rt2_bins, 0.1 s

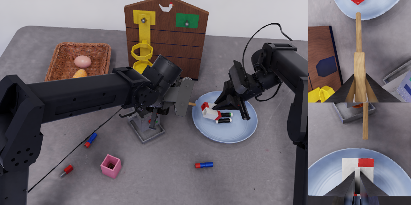R 431 -152 69, -10 72 -68, 99 14 0, 6. L 414 -2 113, 61 -21 -76, -75 17 -64, 14. Camera -131 -16 743, 64 5 -77, 9 -100 0

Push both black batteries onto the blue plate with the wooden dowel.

0 124 128 130 127 130 127 255 127 130 131 128 128 128 255
